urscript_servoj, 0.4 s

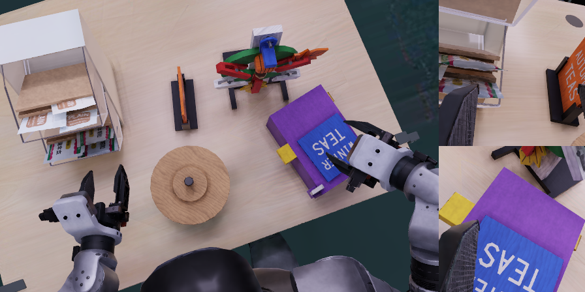R joints 26 -38 -58 -41 20 33 71, 184 -260 185, 73 40 -56, 63 -72 29, 52. L joints -2 26 12 -58 -81 58 41, 264 101 176, 89 -31 -34, -20 -93 31, 49. Camera 93 -26 968, 19 -7 -98, -34 -94 0
servoj([0.4583, -0.6656, -1.0049, -0.7110, 0.3519, 0.5824, 1.2462]) # right
rq_move(95) # right
servoj([-0.0287, 0.4593, 0.2072, -1.0208, -1.4122, 1.0192, 0.7077]) # left
rq_move(103) # left

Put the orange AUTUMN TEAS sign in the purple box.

servoj([0.4982, -0.8195, -0.9408, -0.7154, 0.2964, 0.5182, 1.2205]) # right
rq_move(141) # right
servoj([-0.3553, 0.3829, -0.1710, -0.8431, -1.5357, 1.0781, 1.2001]) # left
rq_move(124) # left
